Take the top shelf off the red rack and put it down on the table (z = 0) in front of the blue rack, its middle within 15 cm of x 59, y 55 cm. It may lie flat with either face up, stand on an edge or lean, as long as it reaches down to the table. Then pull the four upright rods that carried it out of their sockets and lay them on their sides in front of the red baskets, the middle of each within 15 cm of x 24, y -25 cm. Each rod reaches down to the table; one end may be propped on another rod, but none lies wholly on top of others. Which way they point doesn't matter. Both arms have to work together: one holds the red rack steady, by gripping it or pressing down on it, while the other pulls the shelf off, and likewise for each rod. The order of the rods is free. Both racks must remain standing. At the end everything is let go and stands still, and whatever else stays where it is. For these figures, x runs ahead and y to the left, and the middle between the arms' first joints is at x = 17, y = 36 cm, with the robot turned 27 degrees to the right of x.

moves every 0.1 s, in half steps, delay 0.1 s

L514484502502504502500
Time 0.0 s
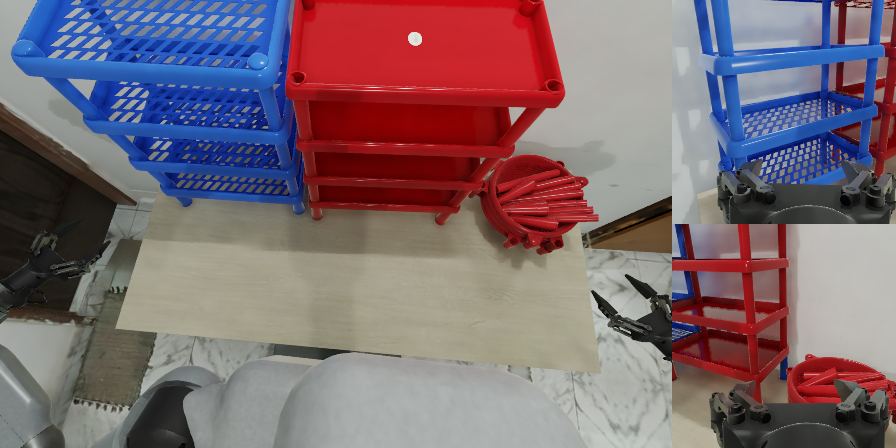C570 R644688282463529588591494540090e605674160 L365678310559520578581496441089e382680190

L529468504502508504500
Re508468485 L558436511507514507500e478460489
Re510460481 L578416512509520511500e470446488
R498508498 L594408512510524515500
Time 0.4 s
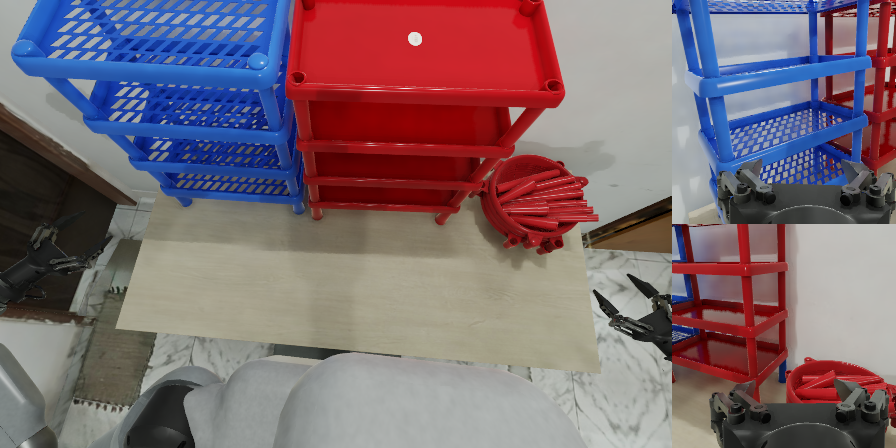C570 R644687282463528589591494540090e605672159 L372669312563519575576500435089e379677190

L601400515512524515500
Re508466487 L605396517512524513500e463454525
Re510458485 L605394517510526513500e458444532
R492488503498490500500 L607406517508526513500
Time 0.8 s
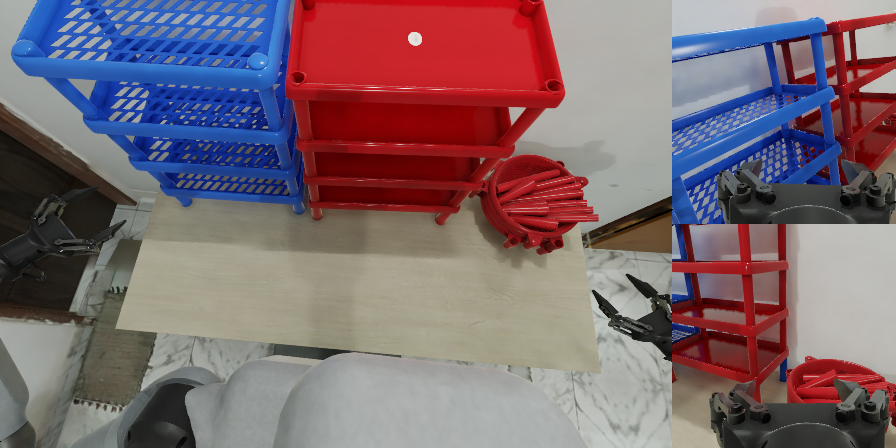C570 R644688282463529588591494540090e608668158 L395647315575520563562513423089e372667195

R483466510500480500500 L609408518508524513500
R477442527502472500500 L615412520506524513500
R470432536504466499500e573426547 L618414521505524511500e459434572
R460432549504464501500e576420557 L620420523503522512500e463426577
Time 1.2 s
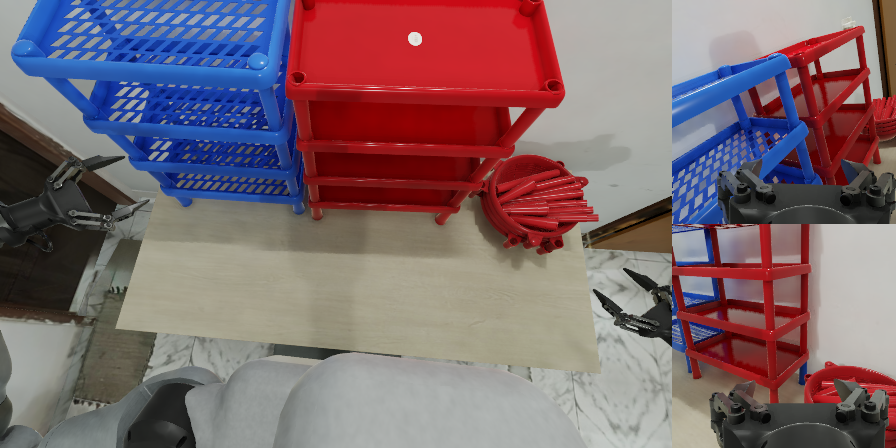C570 R640681284449528581584495554090e614662162 L414631319582524552549520415089e364658207

R453446556502464502500 L622430525502522512500
R446454567504468503500 L628434524499522510500
R443466574505474505500 L626440526497522510500
R437482575505478507495 L629446528497520510496
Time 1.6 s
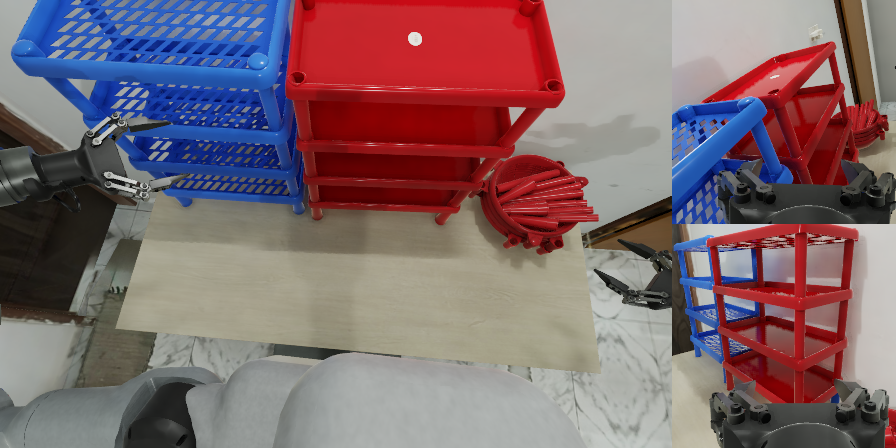C570 R630668295430524567568494573090e627649176 L443615325587531537531523408089e359640228

R437486576507482509495 L627450532495518509500
R440492580507488509495 L629458532493518509495
R442498582507492509500e526466559 L630462536491518507500
R440506580507494509500e523464558 L632472538487516508500
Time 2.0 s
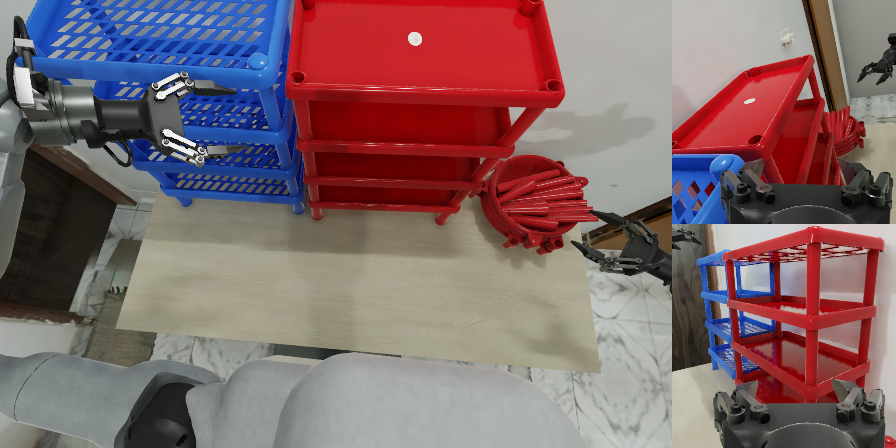C570 R618666310423517562561493579084e633644187 L470605331590537524517520404085e363622252

R437516578505494509500 L632478542485514508500
R437522578505498511500 L634484541485512508500
R440524580505500511500 L633490544483512508500e592400589
R439528576503502512494 L633496544481512506494e605398579
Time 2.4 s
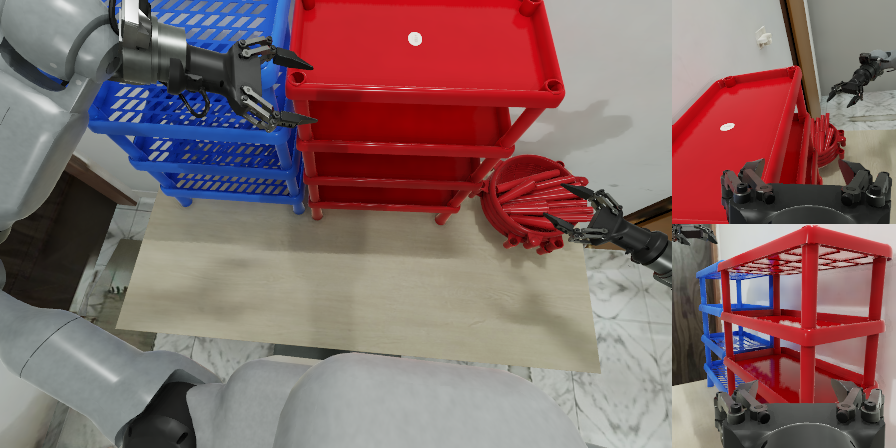C570 R607668325421509561560493579084e637639199 L498602338589544509505509401084e379604274

R441530576503502512494 L630498552483508508494
R451528561503502510494 L621500549483506508494
R462530549501504508500 L614502542483508506500
R471524544501506510500 L581500534488504503500e595452532
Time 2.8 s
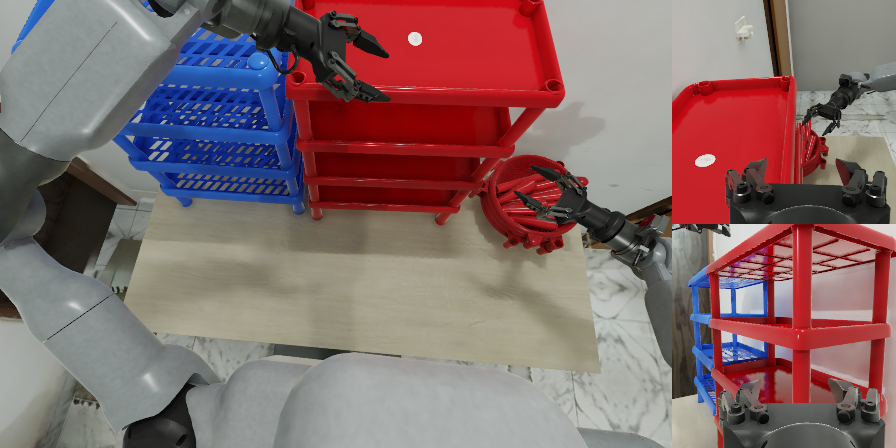C570 R598671337422503562562493578077e638635209 L524602346587550497497498400077e400590288

R469524544501506510500 L554500527492502501500e572454511
R481520529501504506500 L519498520
R491514511 L503500512
R503508506 L499498504
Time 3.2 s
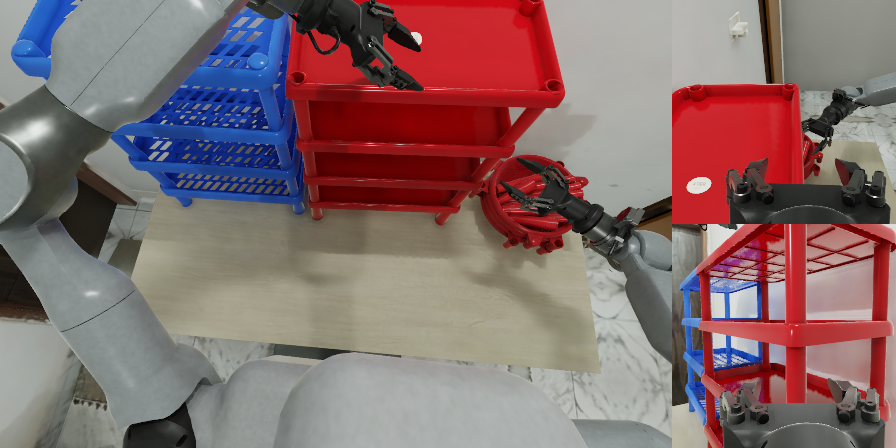C570 R594673342422500563563494578077e639633215 L530602350586550494497494400077e411585291

R505508505
R505506505
R505506505
R504504503
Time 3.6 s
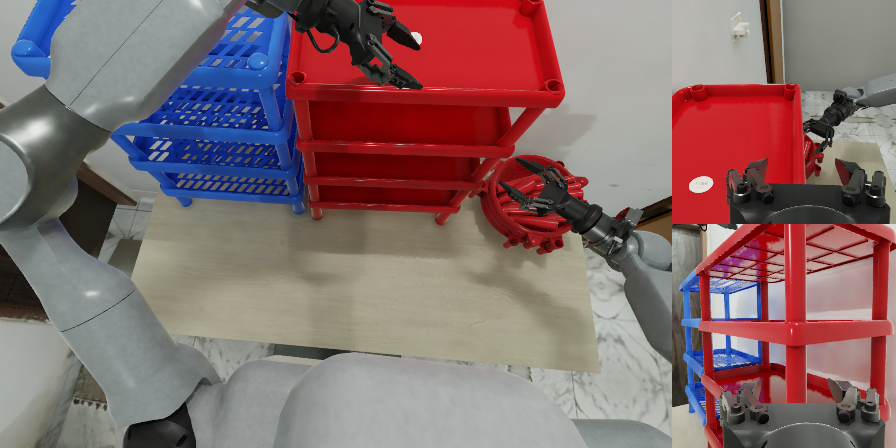C570 R594674343423499563563494577077e639633215 L530602350586550494497494400077e411585291

R502504502
hold
hold
hold
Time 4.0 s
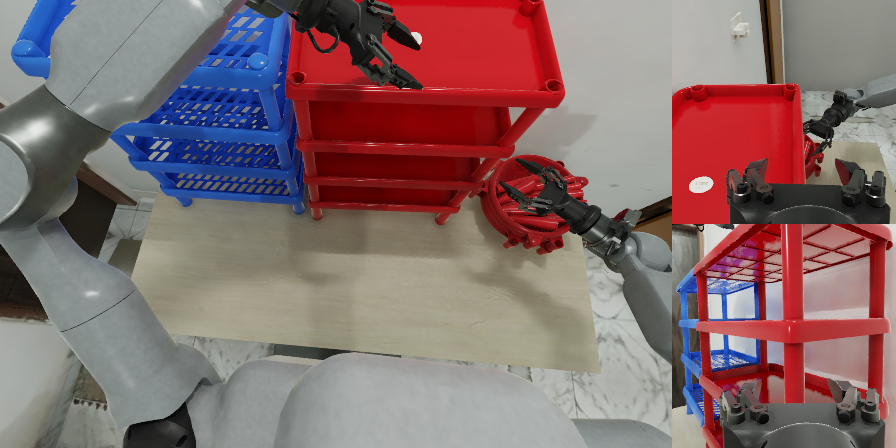C570 R594674343423499564564495577077e639633216 L530602350586550494497494400077e411585291

hold
R487500512500500500491 L508512499500500500491
R475500523500500500491 L514526500500500500491
R456498532500498500482 L522542497498500502483
R446500537500498500486 L526546495498500502488e514488498
R450500533500498500484 L528548495498500500481e516484496
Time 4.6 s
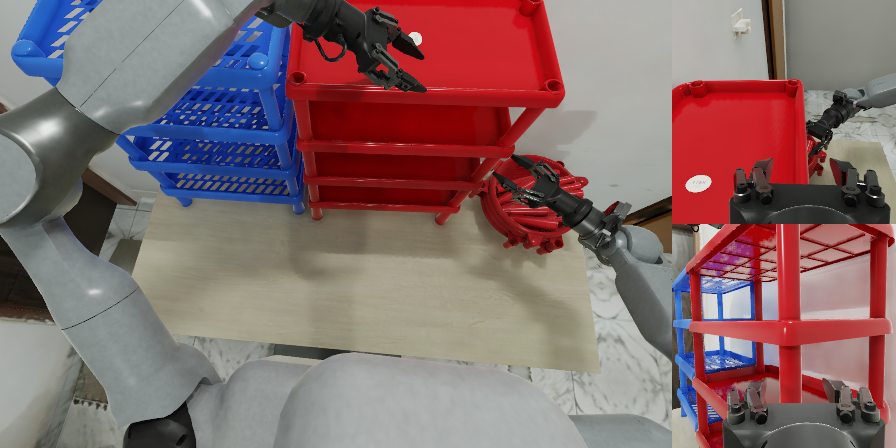C570 R590674348424499565565494576062e638632219 L534606350587550495497494400063e412585292

R457502526498498500490 L522552499500500502487
R475502513498498500460 L520544497500500502485
R486500504500498502460 L520538496498500502491
R496500499500500502460 L511522495498502500494e510492499
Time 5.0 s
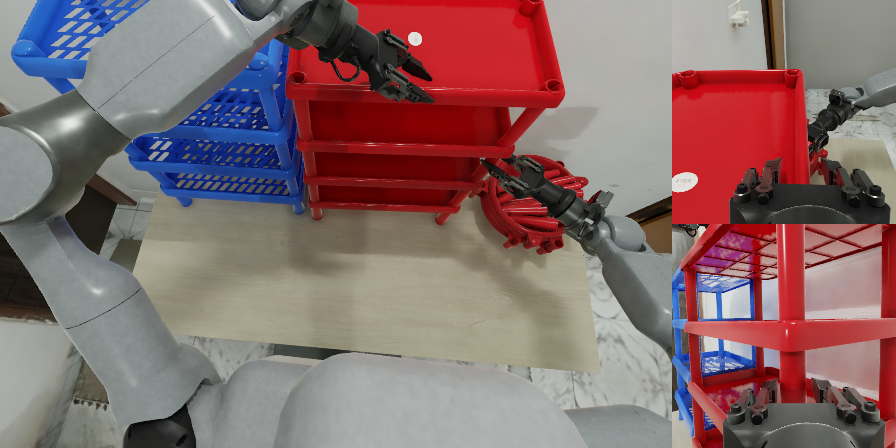C570 R583674353423499564564495577027e638631224 L539615350586550495498494400042e414584292

R500502500500500500473 L504510498e507490495
R500502500500500500473 L496504501
R500500500500500500473
hold
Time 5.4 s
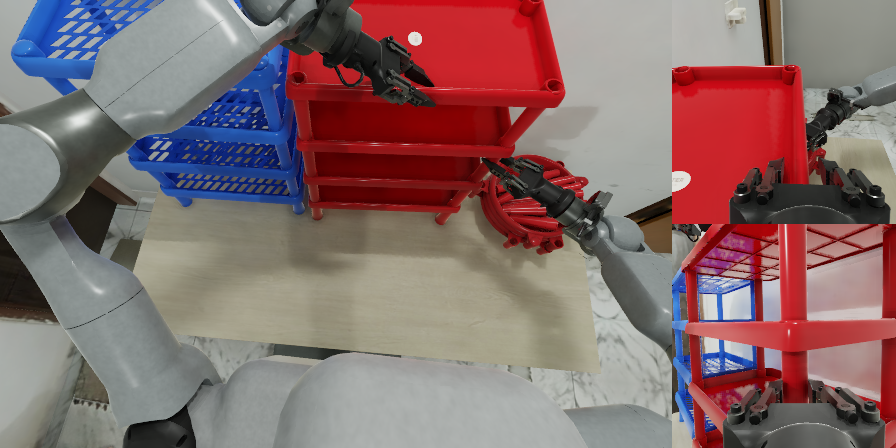C570 R583674353423498564564495577028e638631224 L539617350586550494497493400040e415583292

hold
L500500500500500500460
L500502498502500500460
L500500498502500500472
L500500500500500502485e507484489
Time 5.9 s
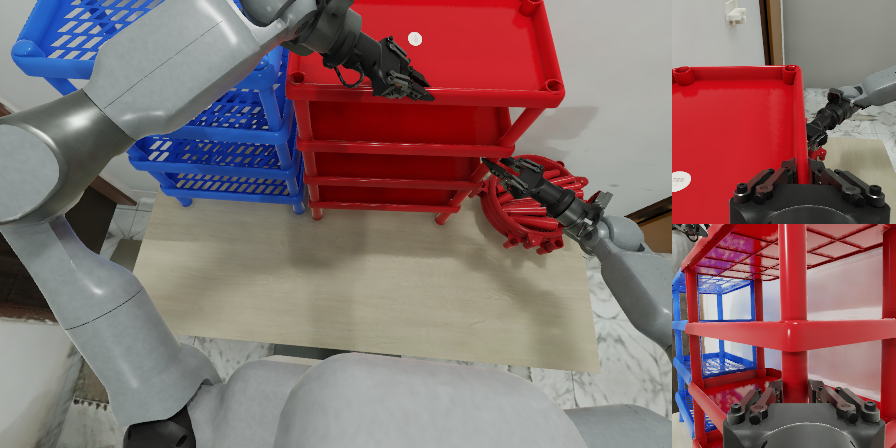C570 R583674353423498564564495577028e638631224 L539617350586550494497494400016e415583292

L500500500500500500485e509480489
L500502500500498500484
L500490500
L500478500
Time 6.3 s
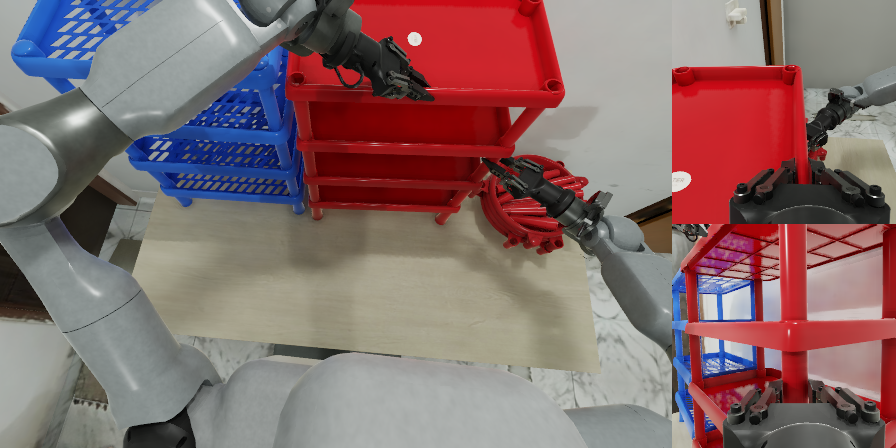C570 R583674353423498564564495577028e638631224 L539616350586550494497494400016e416581291

L500456500
L502436502e524464479
L502414504e531456474
L501406506
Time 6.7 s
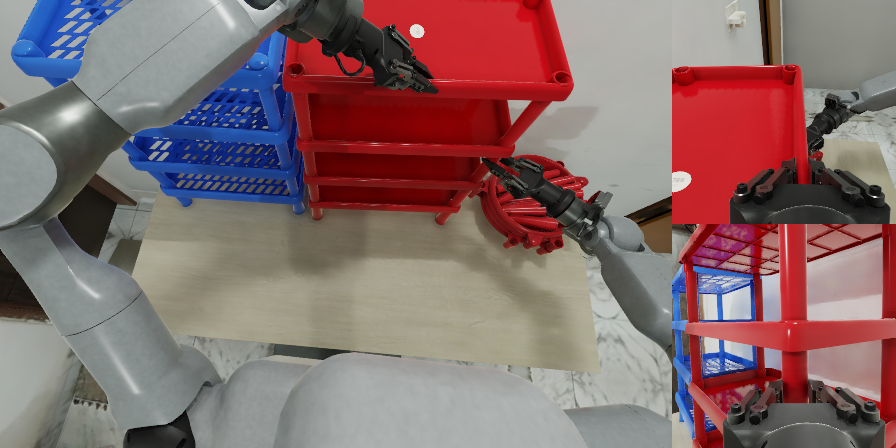C570 R583674353423498564564495577028e638631224 L539609349586551493497492400016e418578289

L499422508
L501438506
L502466504
L502480502e513484488
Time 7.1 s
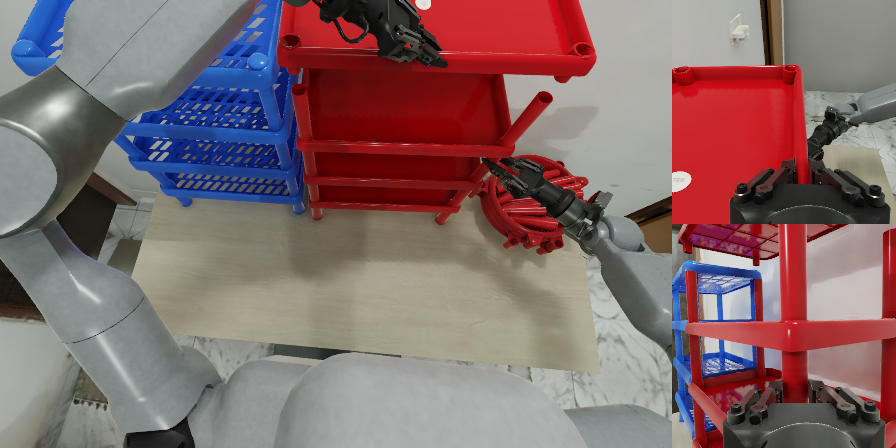C570 R583674353423498564564495577028e638631224 L539597350586551494498493400016e422573287

L502488500e509488491
L500490500
L500490500
L502490500
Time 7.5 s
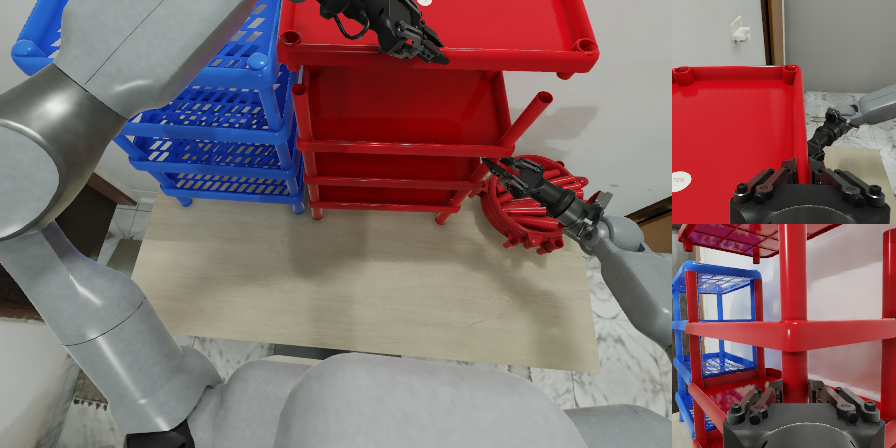C570 R583674353423498564564495577028e638631224 L539597350586551494498493400016e423572286

L502492500
L500496500
hold
hold
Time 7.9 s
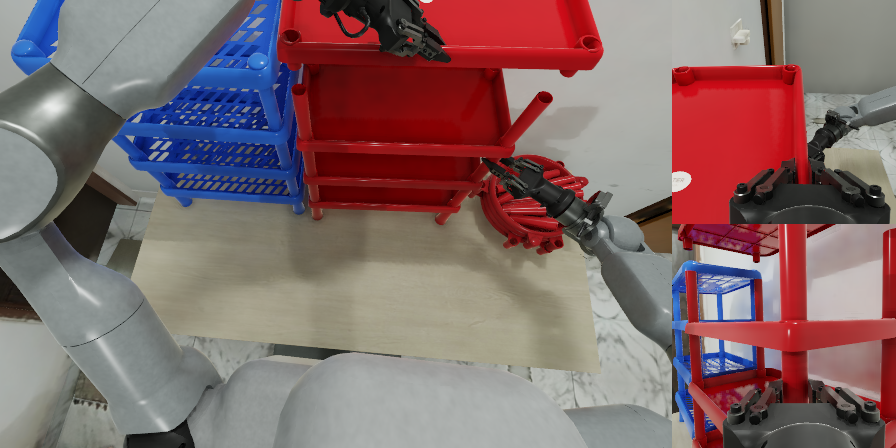C570 R583674353423498564564495577028e638631224 L539596350586550495497493400016e423572285

hold
L486498484
L472498467
L450496440
L435500419e425480431
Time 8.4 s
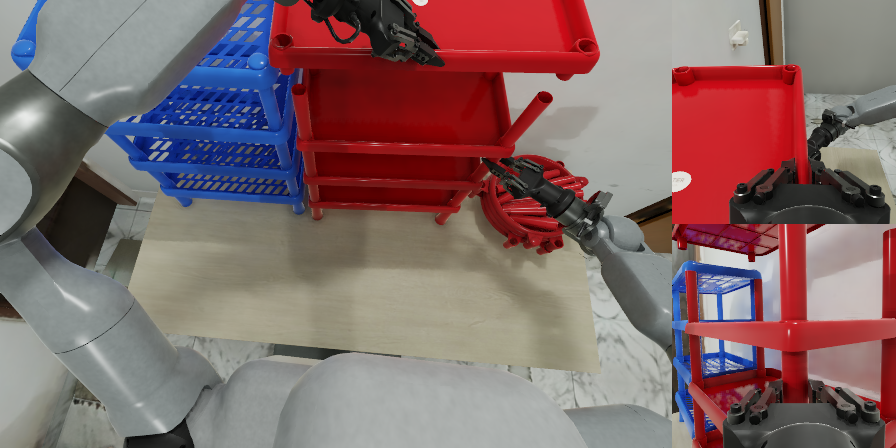C570 R583674353423498564564495577028e638631224 L535595345587550495498494400016e417571281

L423498399e412480412
L416502392
L411502388
L413502386
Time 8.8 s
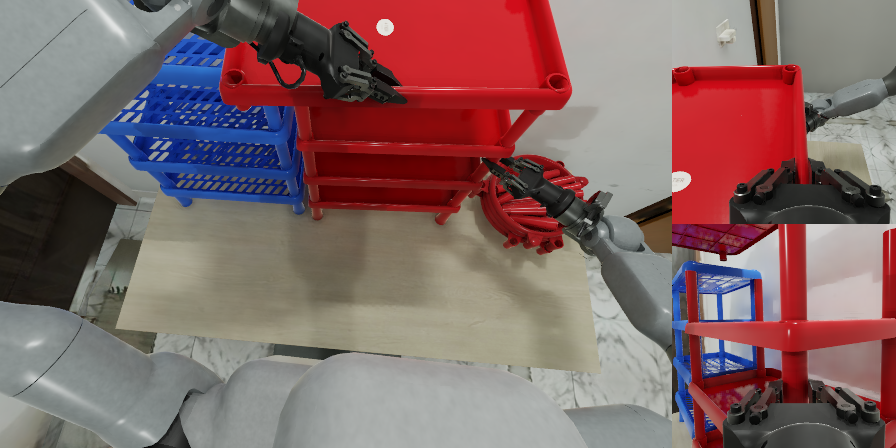C570 R583674353423498564564495577028e638631224 L517593324587550495498494400016e397570262

L413500386e420518395
L413500386500504502490e428524390
L414500390
L412500392
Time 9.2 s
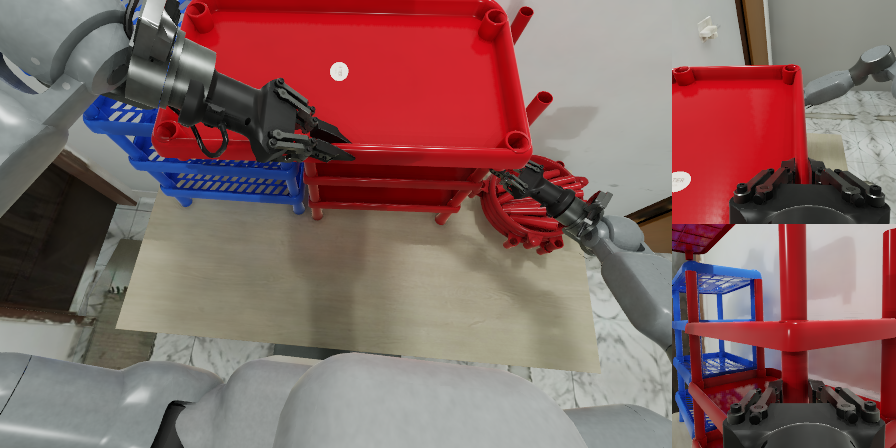C570 R583674353423498564564495577028e638631224 L499592302586550494497494400016e380577243

L410508392
L410518396e438586407
L410544413e449588400
L408566427
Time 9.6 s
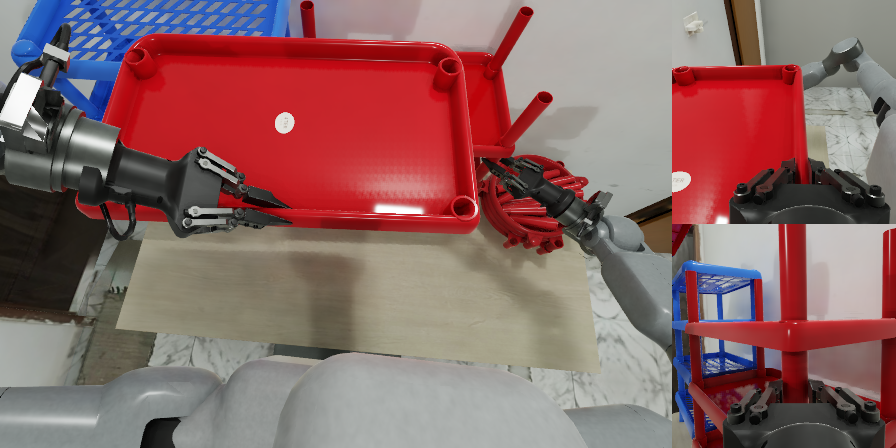C570 R583674353423498564564495577028e638631224 L482595284586550494496494400016e368592228

L413594452
L423608467e465632450
L433618482e489592429
L436622490
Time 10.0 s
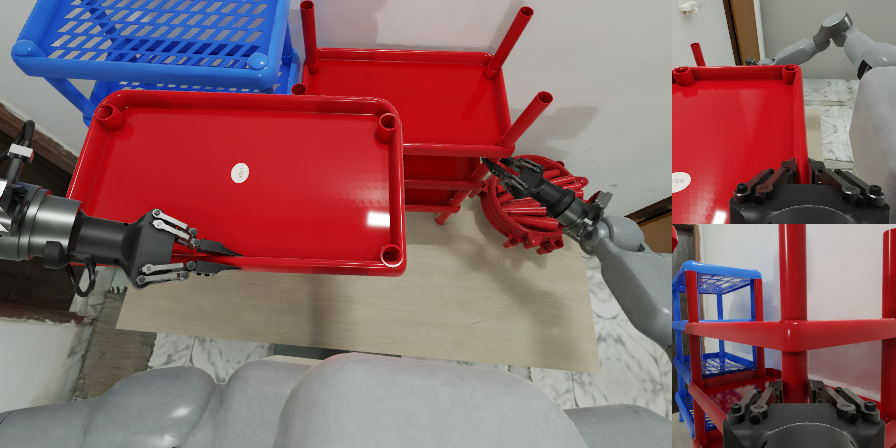C570 R583674353423498564564495577028e638631224 L465613275586551494497495400016e361613214

L435630496
L437628494e540466398
L441626493e539456425
L443630493
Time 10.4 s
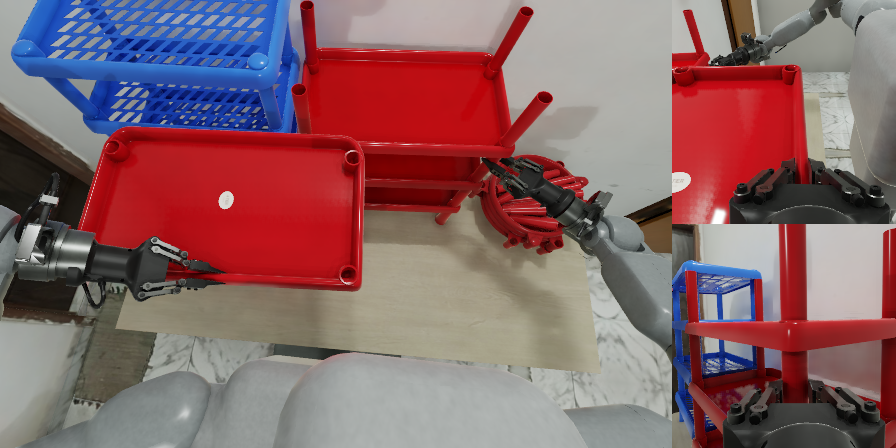C570 R583674353423498564564495577028e638631224 L450641275586551494496496400016e366614195

L451632494
L457630493
L463632493e506460515
L467634492e498458532
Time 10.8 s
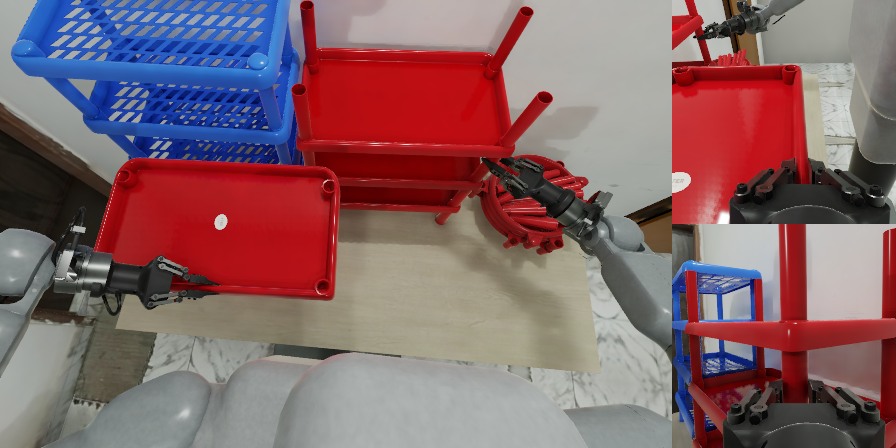C570 R583674353423498564564495577028e638631224 L441668275586551494496496400016e368610193

L472638487
L478636489
L487636490
L491638489e473520574
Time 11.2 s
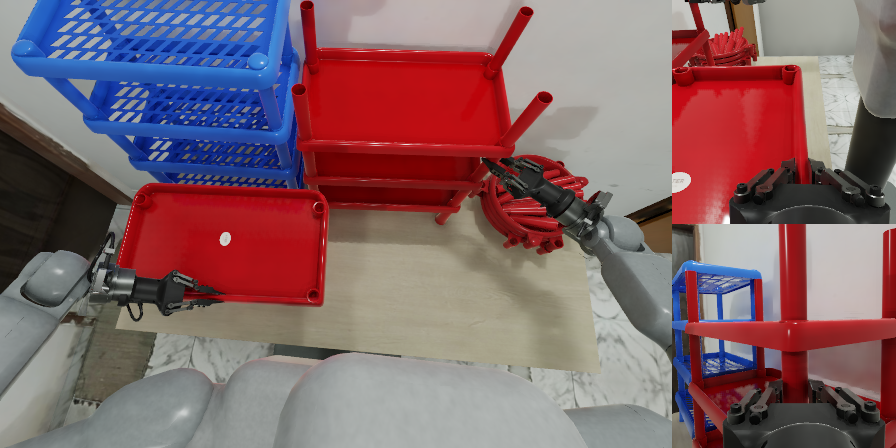C570 R583674353423498564564495577028e638631224 L435696274586551494496495400016e365609203

L498638488e472528582
L500638486
L508638485
L510638487
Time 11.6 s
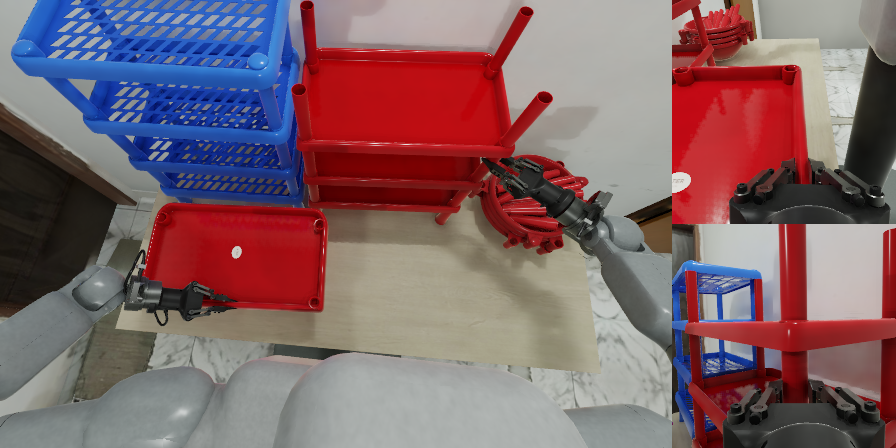C570 R583674353423498564564495577028e638631224 L436724273586551494496495400016e360618218

L512636484
L512636484
L508620487
L505606489
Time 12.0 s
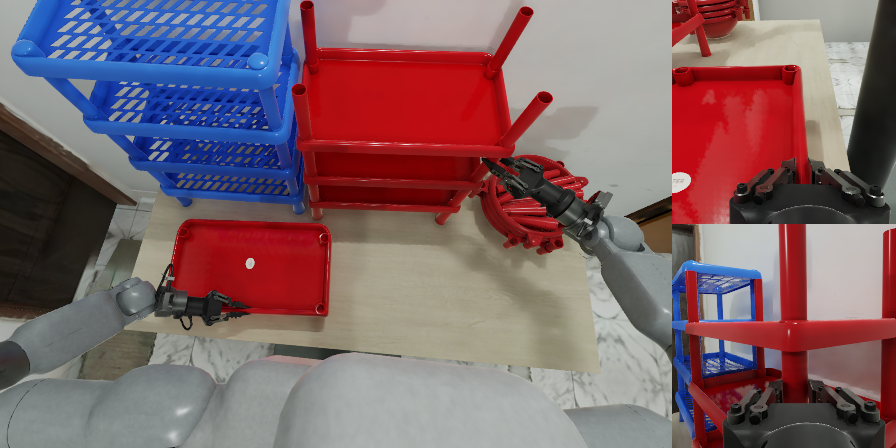C570 R583674353423498564564495577028e638631224 L439750271586550494496494400016e358632233

L501588492
L499576490
L499560492
L499550494
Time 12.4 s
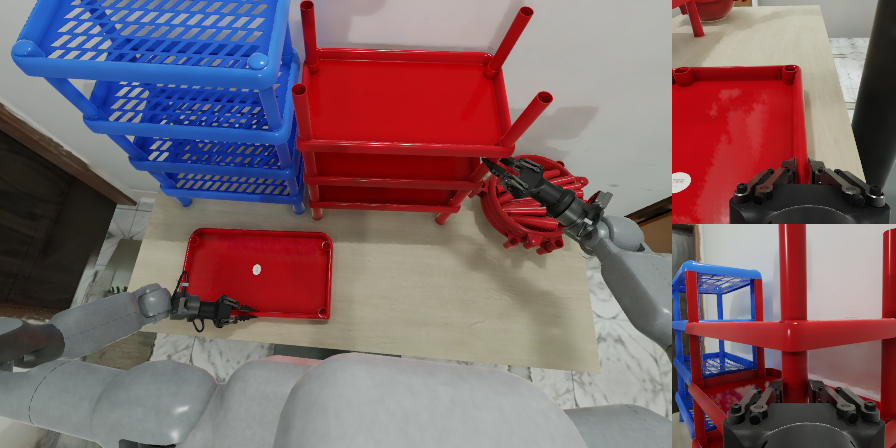C570 R583674353423498564564495577028e638631224 L439764271586550494497494400016e360642241

L499526494500500500529e504524499
L499508494500500500529e501510492
L500500498500500500525
L499502494498500500508
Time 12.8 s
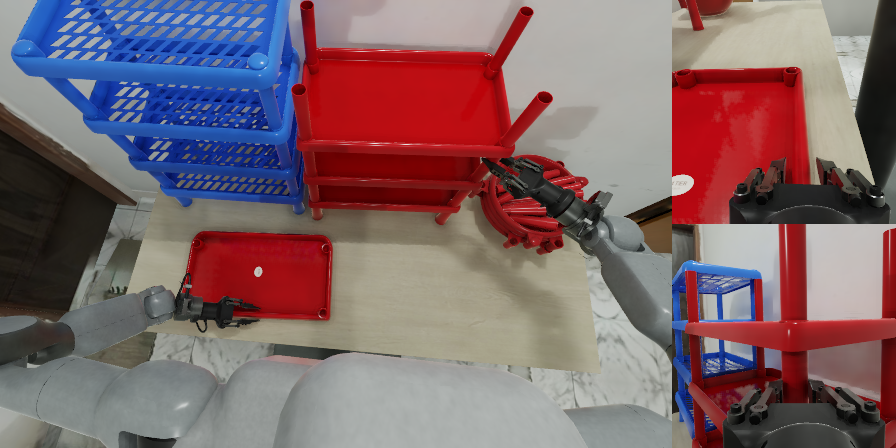C570 R583674353423498564564495577028e638631224 L439768271586550495497495400043e360646242

L499502494
L501502494
L501502496
hold
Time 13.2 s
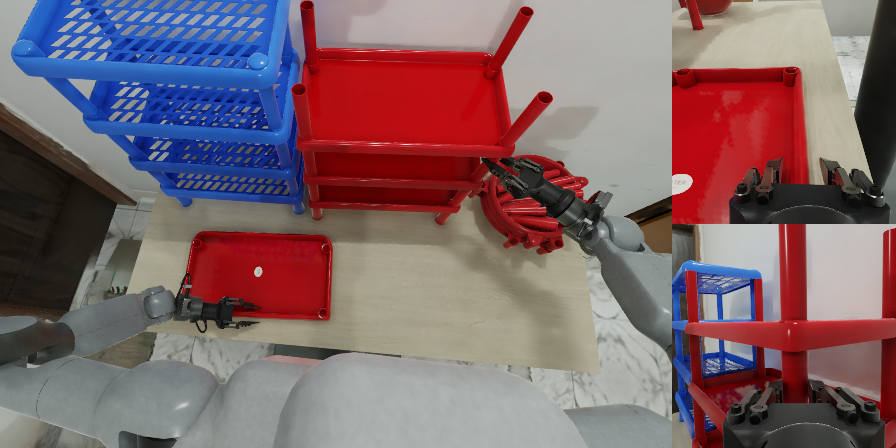C570 R583674353423498564564495577028e638631224 L439769271586550494497494400043e360645242

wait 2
L502480498
L500462498
L506428513506500501500
L517404524512500500500
L547400553530498500500
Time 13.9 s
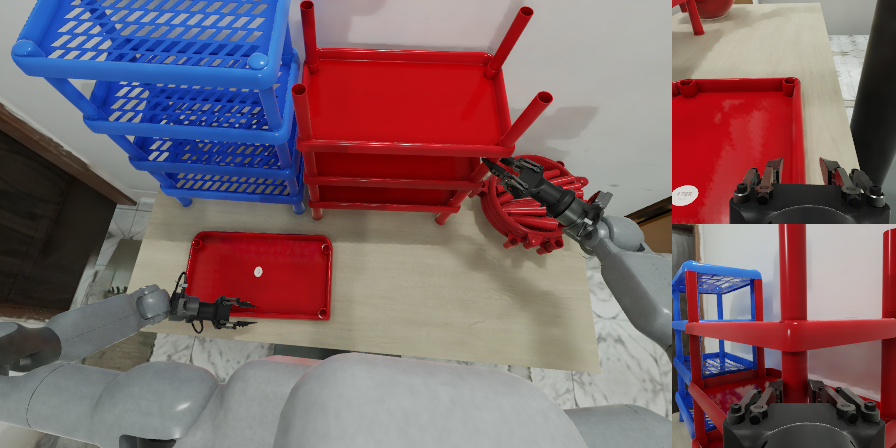C570 R583674353423498564564495577028e638631224 L439757272586552496497497400043e359638238

L570412574545498502500
L587416582551498502506
L585420586553496501506
R500500500500500500540 L585422584553496501507
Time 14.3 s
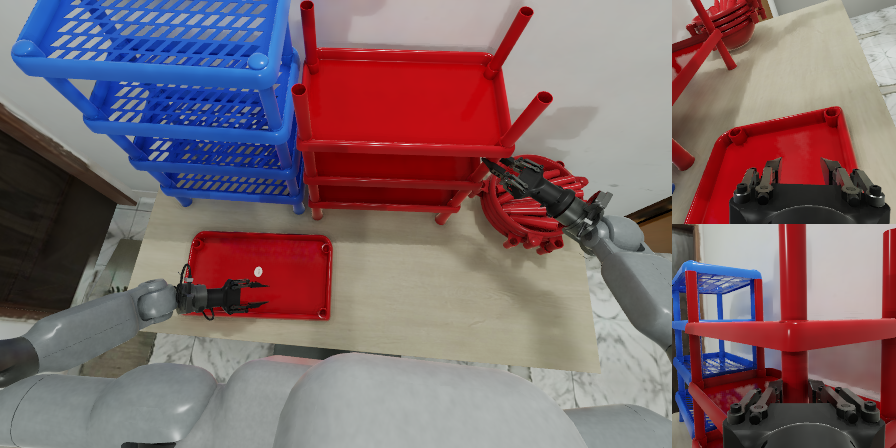C570 R583674353423498564564495577028e638631224 L453742288583553517499531405048e358631233

R500500500500500500540 L583422584553498501500
R500500500500500500538 L585422586553498501505
R500500500500500500519 L585422586553496501500
R515500488500500500506 L585422584553496501505
